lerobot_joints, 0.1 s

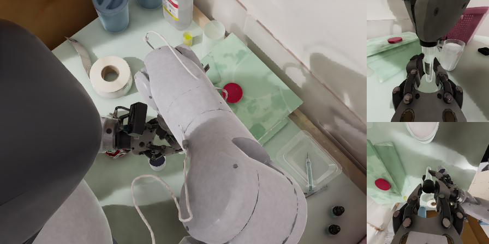R joints 35 -102 -44 -86 -149 8 -57, 339 27 172, -1 -14 -99, -100 9 0, 31. L joints 104 -88 -79 -89 109 -32 33, 341 26 105, 69 -72 5, -72 -69 0, 20. Camera 165 -180 1105, 20 23 -95, 76 -65 0
{"right_j1.pos": 35.3, "right_j2.pos": -101.9, "right_j3.pos": -44.3, "right_j4.pos": -86.4, "right_j5.pos": -149.1, "right_j6.pos": 8.0, "right_j7.pos": -57.1, "right_grip.pos": 26, "left_j1.pos": 104.1, "left_j2.pos": -88.0, "left_j3.pos": -79.3, "left_j4.pos": -88.9, "left_j5.pos": 108.5, "left_j6.pos": -31.5, "left_j7.pos": 32.9, "left_grip.pos": 17}

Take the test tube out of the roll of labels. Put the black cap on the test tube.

{"right_j1.pos": 33.3, "right_j2.pos": -102.1, "right_j3.pos": -44.9, "right_j4.pos": -85.5, "right_j5.pos": -150.1, "right_j6.pos": 7.5, "right_j7.pos": -56.6, "right_grip.pos": 0, "left_j1.pos": 104.2, "left_j2.pos": -88.0, "left_j3.pos": -79.4, "left_j4.pos": -89.1, "left_j5.pos": 108.4, "left_j6.pos": -31.6, "left_j7.pos": 33.0, "left_grip.pos": 0}
